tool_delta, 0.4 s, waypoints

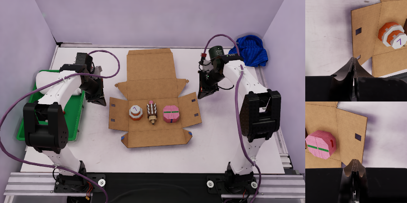R 208 837 542, -33 92 19, 94 31 12, 0. L -217 838 506, 29 93 24, 95 -31 6, 0. Camera 943, 0 85 52, 100 0 0

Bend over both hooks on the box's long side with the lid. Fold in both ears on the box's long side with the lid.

R615510537480522498500 L615495537522522504500
